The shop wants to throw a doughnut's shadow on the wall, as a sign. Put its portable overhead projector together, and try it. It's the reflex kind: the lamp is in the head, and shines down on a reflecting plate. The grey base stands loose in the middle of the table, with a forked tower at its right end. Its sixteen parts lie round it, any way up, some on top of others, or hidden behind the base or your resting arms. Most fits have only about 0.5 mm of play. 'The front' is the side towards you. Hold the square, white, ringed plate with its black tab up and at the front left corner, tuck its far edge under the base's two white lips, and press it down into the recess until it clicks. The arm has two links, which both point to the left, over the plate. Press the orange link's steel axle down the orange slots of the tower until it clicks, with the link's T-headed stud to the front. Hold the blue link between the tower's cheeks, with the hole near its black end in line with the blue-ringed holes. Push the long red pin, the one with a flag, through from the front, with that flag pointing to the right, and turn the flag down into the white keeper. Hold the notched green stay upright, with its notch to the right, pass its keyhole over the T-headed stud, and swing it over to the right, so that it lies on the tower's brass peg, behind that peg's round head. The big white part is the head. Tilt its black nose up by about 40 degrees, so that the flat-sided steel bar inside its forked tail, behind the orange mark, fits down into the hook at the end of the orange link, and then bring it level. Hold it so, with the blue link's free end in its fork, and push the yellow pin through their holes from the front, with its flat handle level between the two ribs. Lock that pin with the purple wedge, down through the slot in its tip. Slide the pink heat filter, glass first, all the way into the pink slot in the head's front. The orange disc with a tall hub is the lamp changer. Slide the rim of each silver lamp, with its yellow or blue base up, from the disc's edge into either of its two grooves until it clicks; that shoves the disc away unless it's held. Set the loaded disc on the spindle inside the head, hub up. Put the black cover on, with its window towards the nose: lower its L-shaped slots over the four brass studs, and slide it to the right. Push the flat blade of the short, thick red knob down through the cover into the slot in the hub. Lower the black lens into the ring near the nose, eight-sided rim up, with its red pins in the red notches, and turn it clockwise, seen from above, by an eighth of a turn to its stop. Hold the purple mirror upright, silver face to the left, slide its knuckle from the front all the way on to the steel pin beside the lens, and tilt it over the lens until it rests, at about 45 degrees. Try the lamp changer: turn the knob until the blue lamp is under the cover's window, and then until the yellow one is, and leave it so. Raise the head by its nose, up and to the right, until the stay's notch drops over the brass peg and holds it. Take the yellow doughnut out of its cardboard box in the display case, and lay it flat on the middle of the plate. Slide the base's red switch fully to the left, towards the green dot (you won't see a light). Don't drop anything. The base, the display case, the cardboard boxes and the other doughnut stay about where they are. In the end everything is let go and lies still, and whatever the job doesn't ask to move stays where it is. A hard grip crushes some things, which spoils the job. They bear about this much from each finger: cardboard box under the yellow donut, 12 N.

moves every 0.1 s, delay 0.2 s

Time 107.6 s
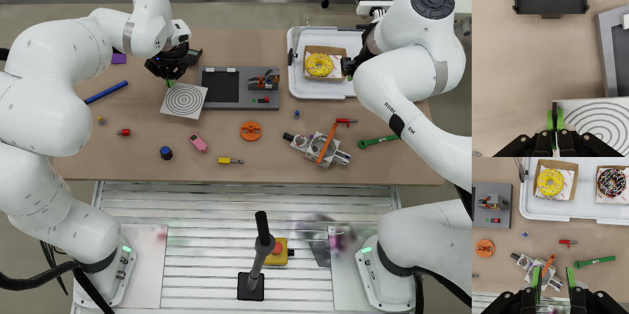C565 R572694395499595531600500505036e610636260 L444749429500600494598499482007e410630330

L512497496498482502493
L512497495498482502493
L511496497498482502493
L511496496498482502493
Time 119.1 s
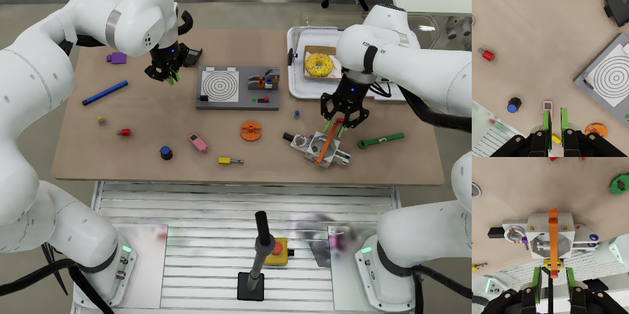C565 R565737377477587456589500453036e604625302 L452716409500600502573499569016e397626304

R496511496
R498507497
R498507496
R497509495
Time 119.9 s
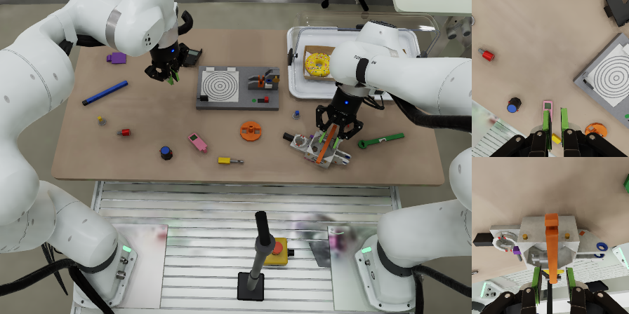C565 R562746373477586454589499454036e603625304 L452716409500600502573499569016e397626304

R497506497
R498503498
hold
hold
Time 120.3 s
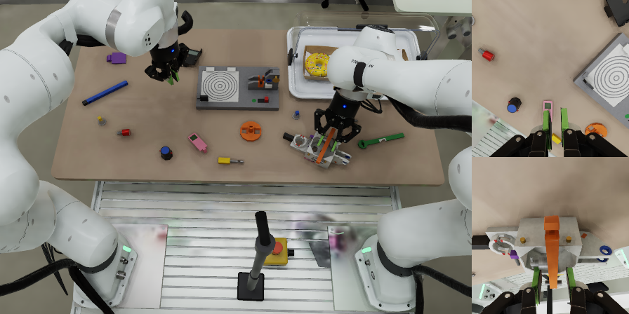C565 R562748372477586454589499454036e603625304 L452716409500600502573499569016e397626304

hold
R499500500500501500464
R500500500500501500464
R500500500500500500468
R500500500501500500478
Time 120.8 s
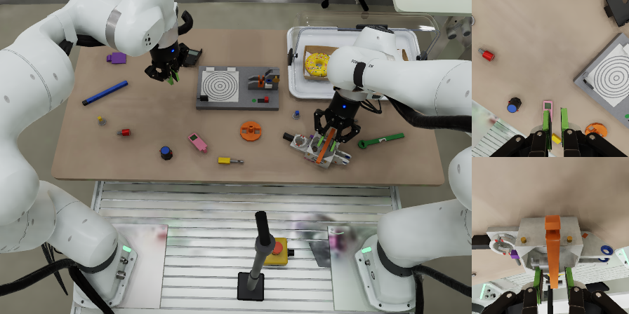C565 R562748372477586454588499453027e603625304 L452716409500600502573499569016e397626304

R500500500500500500488
R501500500500500500488
R501500500500500500488
hold
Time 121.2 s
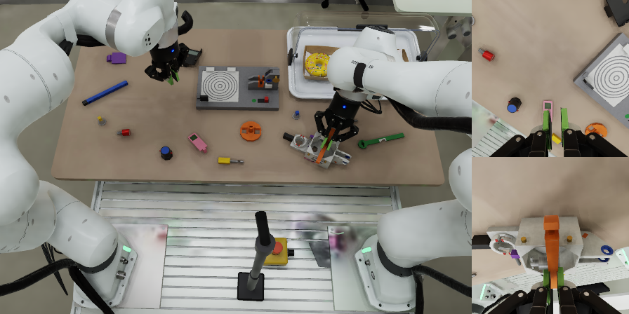C565 R562748372476586455588500453012e603625303 L452716409500600502573499569016e397626304

hold
R500493500 L496500500
R500485500 L493499499500499500500
R495477506502496503490 L491499499
R490476513504492506490 L492498498500498500500
R484483520506488508490 L491499498
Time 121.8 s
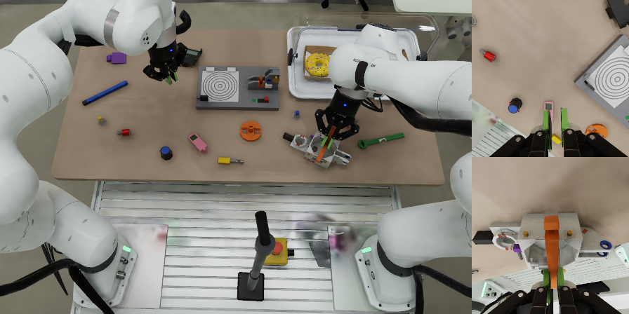C565 R561743372476587456589502455012e603625303 L450716409500600501572499569016e396626303

R481489521507487510490 L490499499500498501500
R479494523508486510490 L489499498501498501500
R480494523508486510490 L489499498501497500500
R479494524509486509490 L489499498
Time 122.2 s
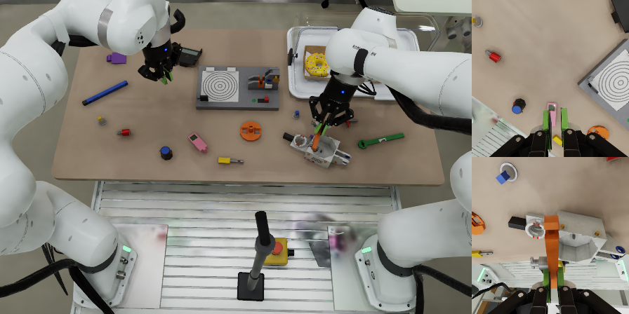C565 R555738380473588460595516472012e603625304 L447715409500600501570499571016e395626302

R480494524509487509490 L489499499500498500500
R480495523509487509490 L491499499500498500500
R480495523508486509490 L491499498500498501500
R479495524509486508490 L491498498501498500500
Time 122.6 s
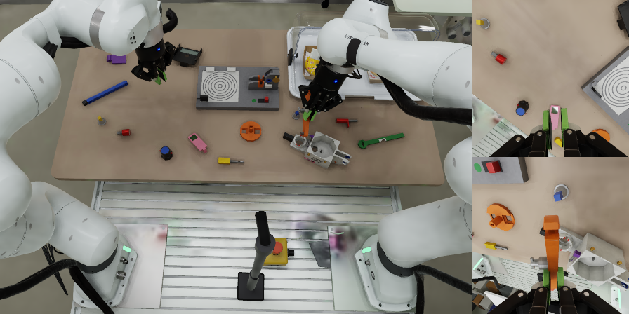C565 R546735391469589467595532498012e602626310 L443715408500600501568499573016e394626300

R479495525509486508490 L491499498501498500500
R479495523510486508490 L492499499501498500500
R480495523510486508490 L493500499
R480495524510486507490 L494500500500498501500
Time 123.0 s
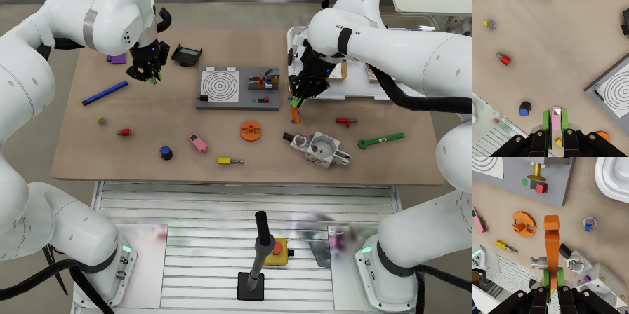C565 R538733401465590473588541523012e600627316 L440714408501600501566499575016e393626298

R479495524509486507490 L493500499
R478495524510486507490 L493499499
R479495524510486507490 L494498499501499500500
R479494523511486506490 L494499499
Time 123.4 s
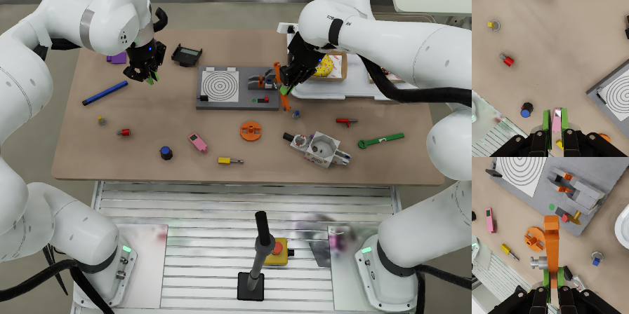C565 R530731412461590479576544547012e598628321 L438714408500600501565499576016e393626298

R479495524511486506490 L495500499
R479496524511486506490 L496500499500499501500
R479496524510486506490 L496500500
R480496523510487505490 L496500500
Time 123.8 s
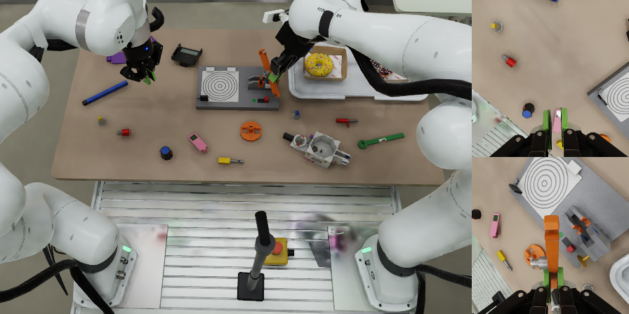C565 R522729421458590485560540569012e596630327 L436714408501600501564499577016e392626297

R483497520509488504490 L497500500
R487499514507491503490 L497500500
R490500512508490503490 L497500500
R492501511510488504490 L497499499501499500500
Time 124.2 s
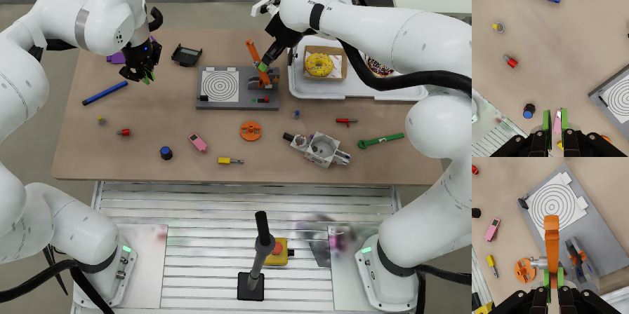C565 R515728429455589489546533582011e594633332 L435714408500600501563499577016e392626297

R494501506507492503490 L497499499
R496503504508492503490 L498500499
R497505503511488504490 L498501500
R498507501512487504490
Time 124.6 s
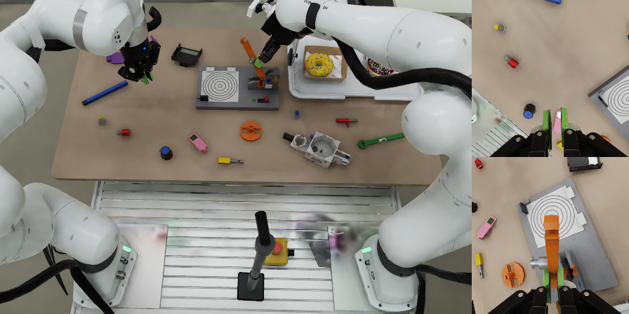C565 R512728433453588494531523592011e593634334 L435713407500600501563499578016e392627296

R500507500512487504490
R500503500508492502490
R500504499507493502490
R500505500510489502490
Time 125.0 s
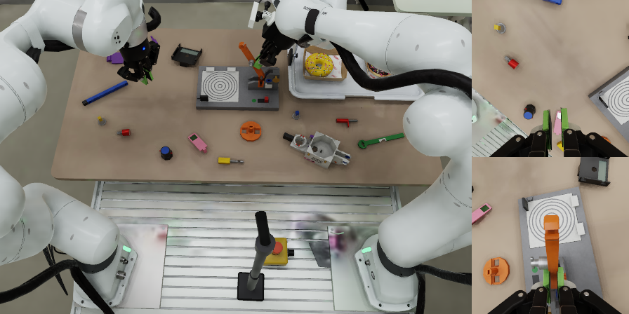C565 R512731434450586499514510598011e593633333 L434714408500600501563499578016e392627296

R501504499508492502490
R501502499503498501490
R500498500
hold
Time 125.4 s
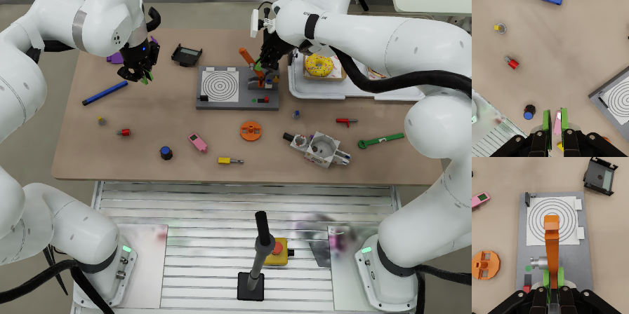C565 R512733434448586502503499600011e593633332 L434714408500600502563499578016e392627296

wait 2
R499502499
R499504499500499501490
R499506500
R500507501
R500506501
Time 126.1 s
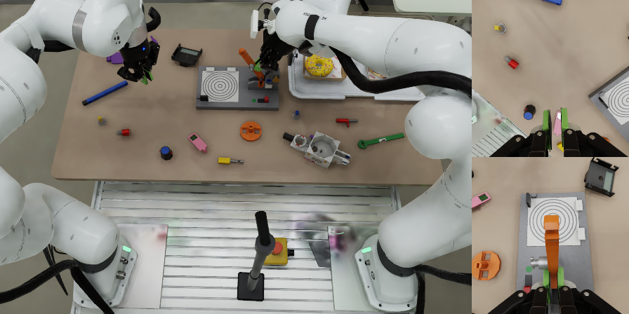C565 R512734433448585502503499600011e593633332 L434714408500600502563499578016e392627296

R499506500
R500506500
R500506500
R500506500
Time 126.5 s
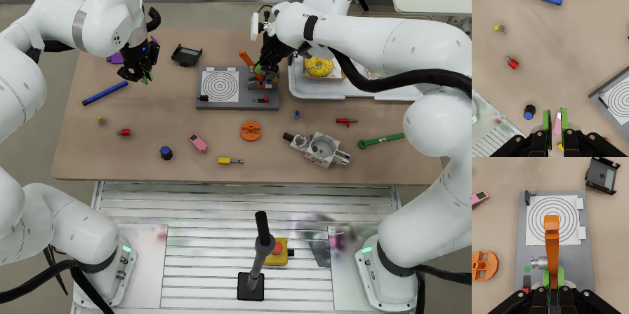C565 R512736434447585502503499600011e593633334 L434714408500600502563499578016e392627296

R499506500
R499504500
hold
hold
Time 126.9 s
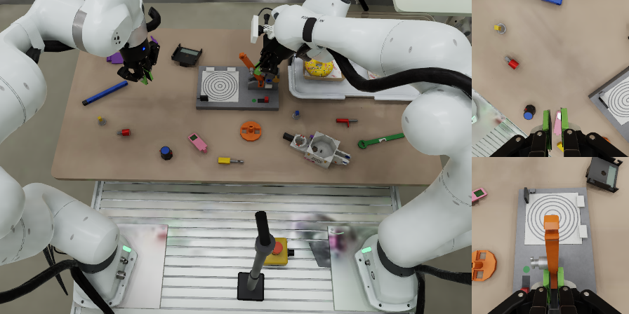C565 R512738434447585502503499600011e593634334 L434714408500600502563499578016e392627296

hold
R500502500
R500504500
R500507500
R499508500
R500510500
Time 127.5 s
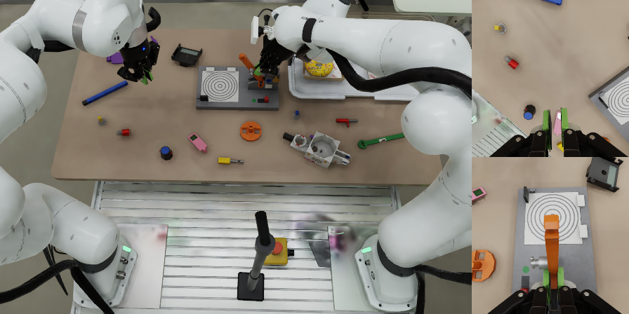C565 R512739434447585502503499600011e593634335 L434714408500600502563499578016e392627296

R501512500
R502510500
R503506500
R503502500
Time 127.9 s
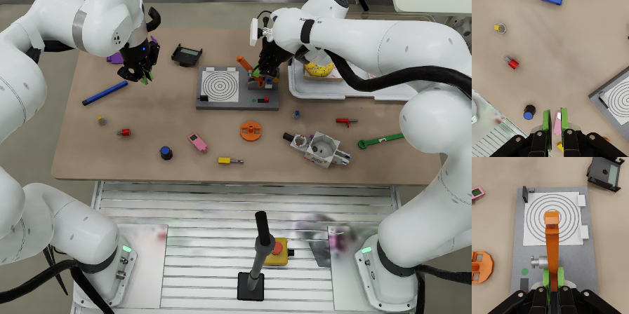C565 R511741434447585502503499600012e592634336 L434714408500600502563499578016e392627296

R503502500
R503502500
R503502500
R503502500
R503502500
R499502500499499495490
R495502500498498490490
R493503500498499485490
R493504500499500484490
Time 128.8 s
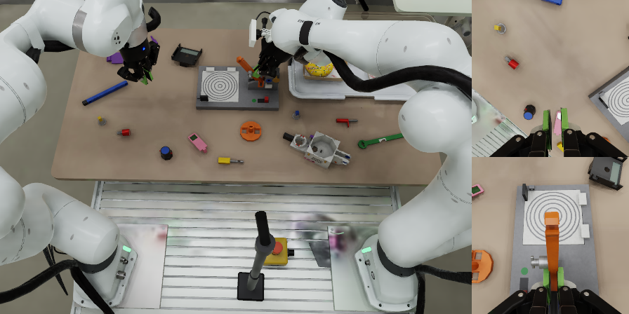C565 R511742434450587501502499600012e591635336 L434714408500600502563499578016e392627296

R493505500500500484490
R493505500499500484490
R493505500499501484490
R493506500500501484490
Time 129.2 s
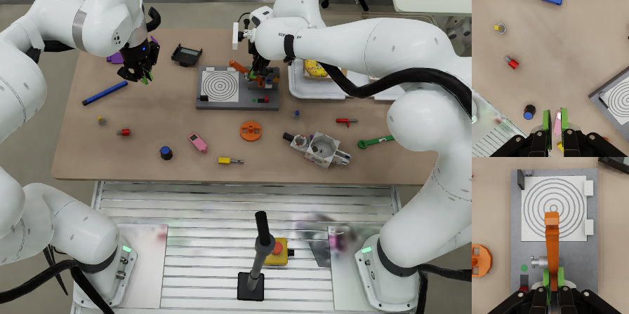C565 R509743434470595500501500600012e587638339 L434714408500600502563499578016e392627296

R494506500500500485490
R494506500499500485490
R496505500499501491490
R496505500500501490490
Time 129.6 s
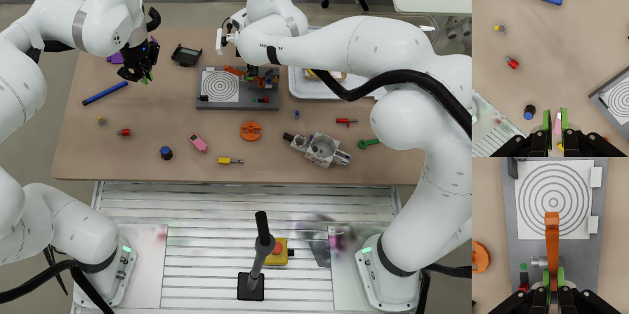C565 R507745434495600499501501600012e580642343 L434714408500600502563499578016e392627296

R496505500500500488490
R497504500500500489490
R498501500499501496490
hold
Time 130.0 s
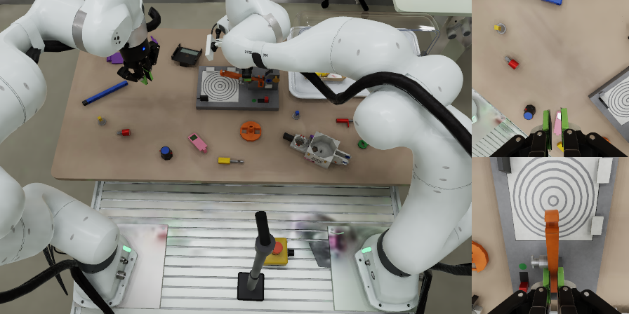C565 R506747434508600499501501600012e575646346 L434714408500600502563499578016e392627296

hold
hold
R499499500500500501514
R499499500500500501510
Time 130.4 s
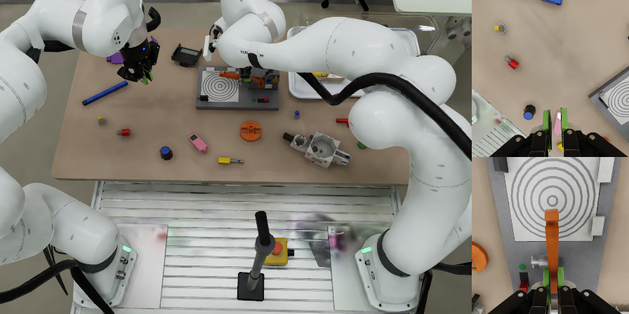C565 R505748434509600498502502600012e574648347 L434714408500600502563499578016e392627296

R499499500500500500510
hold
hold
hold
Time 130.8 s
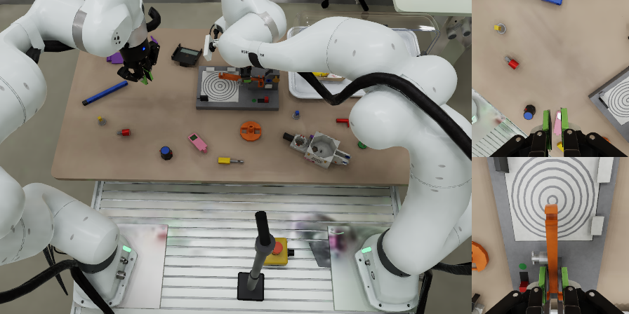C565 R505747434509600498502502600021e574648346 L434714408500600502563499578016e392627296

hold
hold
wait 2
R500492500500500500514 L498502502499502501518
R499484500500500500514 L495505504498505502518
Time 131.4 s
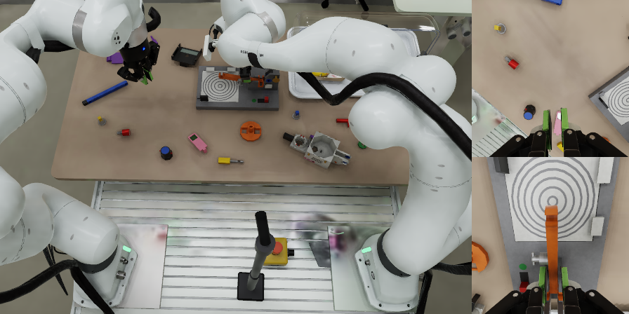C565 R505747434509600498502501600021e574648346 L434714408500600502563499578016e392627296

R502475498500505500511 L493507507497508503515
R504472496501509500500 L493507509497509503507
R511478494501514499500 L492507510497510503500
R515484492501518499500 L491509510497511503500
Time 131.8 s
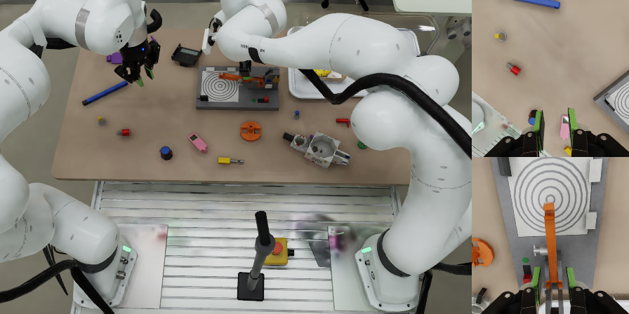C565 R506739434509600499509500600036e575646345 L432716410496600499570503571035e394626300

R519491490501519499500 L490510511496511504500
R520492490502519499500 L491510511496511504500
R521493489503519499500 L491509511496511503500
R520495489503519499500 L490509511496512503500
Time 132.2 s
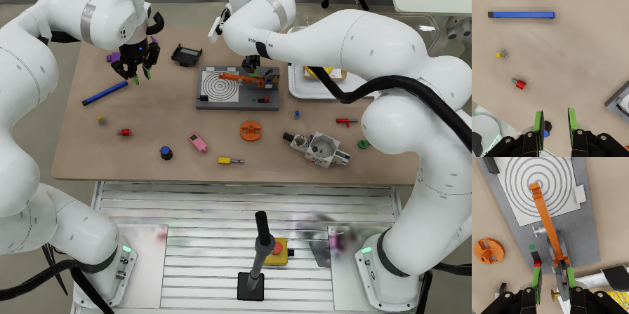C565 R512734431511599498533498595036e578642341 L428720413491600496579509560035e396626305

R521497489502519499500 L490509511495512503500
R521498490502519499500 L492509511495511503500
R521499490503519499500 L491509511495511503500
R521499489503518499500 L490509511495511503500
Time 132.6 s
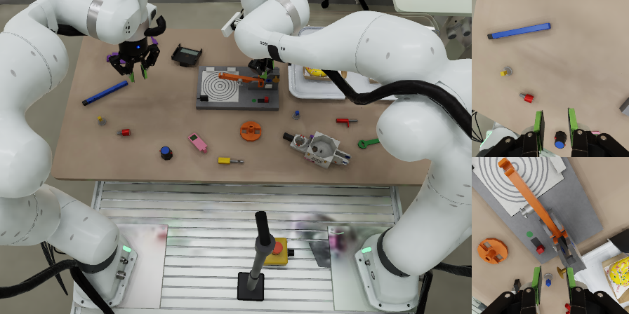C565 R522731427513599498561494579036e583636334 L424724418485599492588517543035e399626313

R522499489503518499500 L490509511495511503500
R522499490503519499500 L491509511495511503500
R522500490503519499500 L490509510494511502500
R522501490503518499500 L490509510494511502500
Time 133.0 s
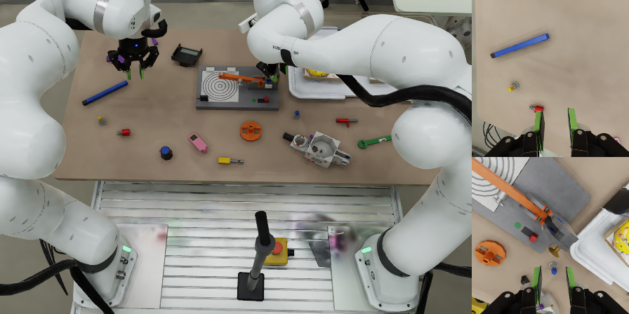C565 R530731423515599498578490561036e587633330 L421728422480597489593523529035e402627319

R522501490503518499500 L490509512494511502500
R522501490504519499500 L491509512494511503500
R522500490504519499500 L490509511494511502500
R522501490504519499500 L490509511494511502500
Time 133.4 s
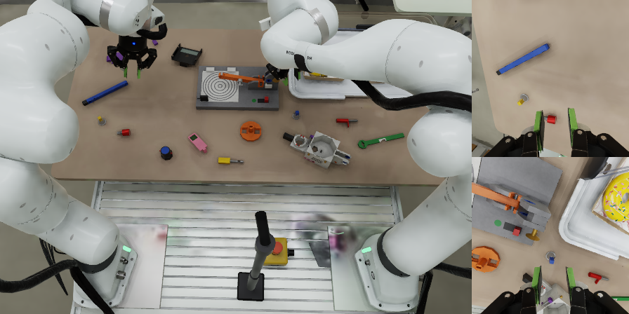C565 R538731419516599497592486536036e592630324 L417732426474595485595528511035e406629326

R523501490503519499500 L490510510494510502500
R522502490503518498500 L490509511493510502500
R522502490504518498500 L490509511493510502500
R521503490504519499500 L489509512493510502500
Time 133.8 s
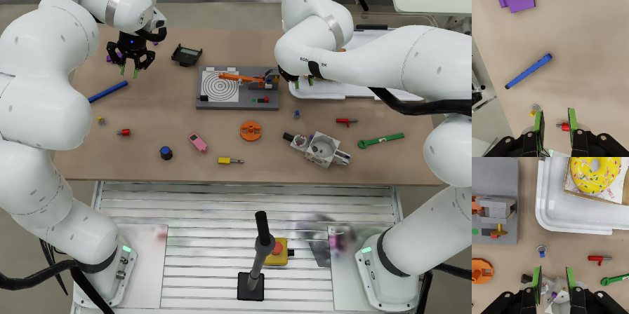C565 R549731414518598497598482505036e597628318 L413737430468593480595531491035e409632334

R522504490504519499500 L490509511493511501500
R522505491504518499500 L491510510493511501500
R521507491504518499500 L490510510493510501500
R520508490504518499500 L490510510492510502500
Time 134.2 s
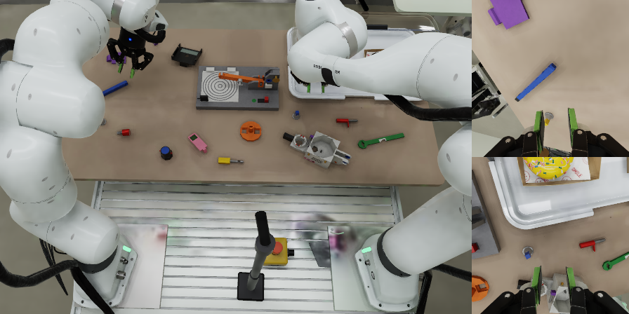C565 R556732411519598497596480479035e601626314 L409741434463590477592531476035e412635340

R521510491505518499500 L491509509492510501500
R519512492505519499500 L492508508492510501500
R518515491504519499500 L493507506492509501500
R517516492504518498500 L494506506492509501500
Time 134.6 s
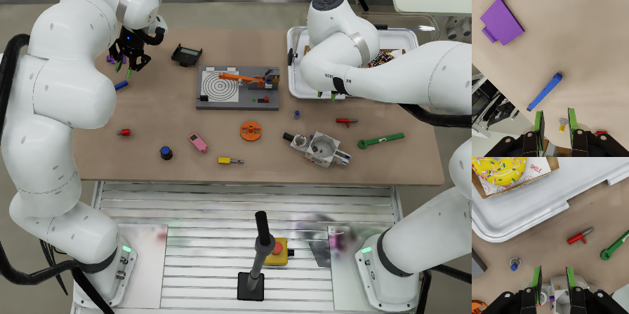C565 R565735407521598497586481452035e604626310 L405745438458587474586530459035e415639347

R515516493505518498500 L496505505492509501500
R513515494505516499500 L497503502493509500500
R509510496503510500500 L499500501495506500500
R506507498503512499500 L499501501494506500500
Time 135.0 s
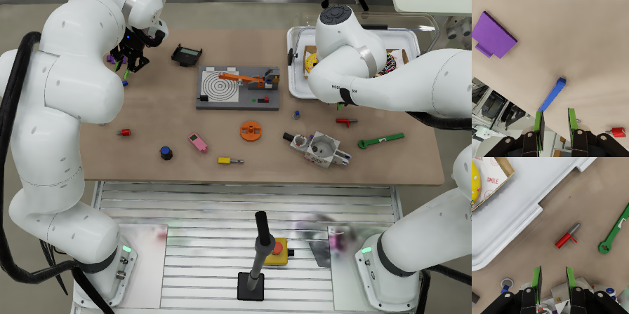C565 R571741404523597497569482430035e605625308 L403748439453583470579525445035e416642351

R503506498504517499500 L498502501492508501500
R503507498505518498500 L498504501491509501500
R502508499505518498500 L498504501491509500500
R502507499505519498500 L497503500491509500500
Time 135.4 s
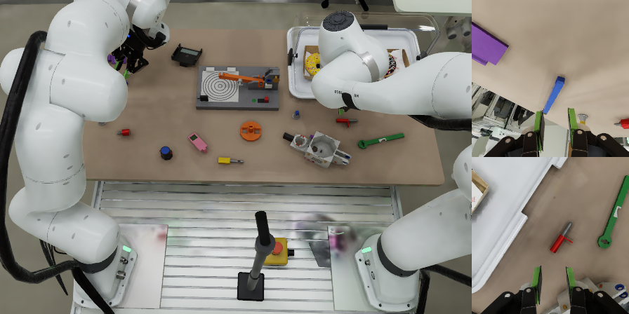C565 R574745403524597497549485414035e605625308 L402749439448579467571519433035e418644354

R501507500505519499500 L498503500491509500500
R501506500505518499500 L499503500491509500500
R501507499505518498500 L499503500491508500500
R501507499505518498500 L497503500491508500500
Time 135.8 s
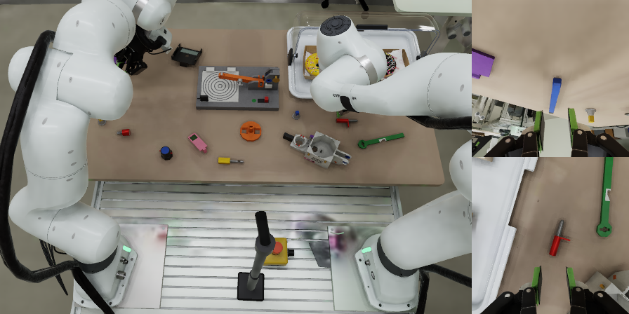C565 R574747403525597497525490404035e604626309 L402750439444575465563510423035e419647357

R501507500505518498500 L498504500491508500500
R501504500503510500500 L499501501494505500500
hold
hold
